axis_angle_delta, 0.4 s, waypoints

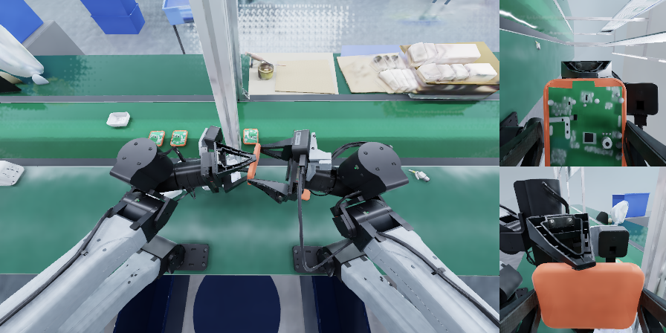R 193 -16 258, 22 97 -1, 97 -22 -3, 77. L 192 5 251, 17 -98 -1, 2 -1 100, 66. Camera 52 -1 554, 42 1 -91, 2 -100 -1

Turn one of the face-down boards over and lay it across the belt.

right position: 0.0 0.0 0.0; rotation: -0.38 0.85 0.37 0.1; gripper: 6.5
left position: 0.5 -0.1 0.3; rotation: -0.08 -0.02 1.00 1.5; gripper: 4.7
